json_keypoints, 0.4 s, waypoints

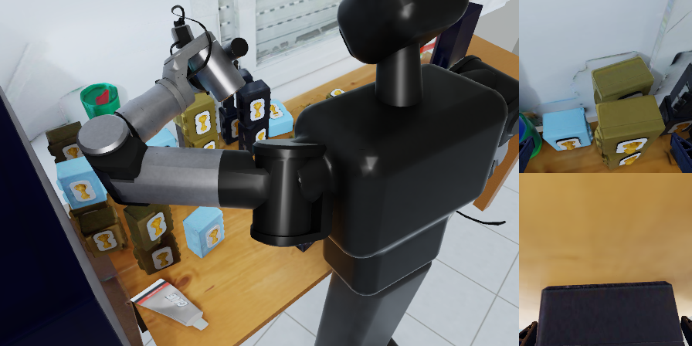R 199 -44 31, -18 63 -76, -96 -26 0, 103. L 513 173 362, 81 -7 -58, -9 -100 0, 102. Camera -360 473 992, 59 -35 -73, -50 -86 0
{"right": {"points": [220.2, -119.4, 121.6, 258.3, -27.6, 30.7, 139.9, -60.0, 31.1]}, "left": {"points": [415.7, 181.4, 431.2, 508.1, 111.9, 362.1, 518.6, 233.7, 361.9]}}

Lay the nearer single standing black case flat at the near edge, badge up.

{"right": {"points": [221.3, -123.5, 131.5, 259.6, -31.6, 40.5, 141.0, -64.2, 40.8]}, "left": {"points": [415.7, 181.2, 431.3, 508.1, 111.2, 362.3, 518.6, 234.2, 362.0]}}
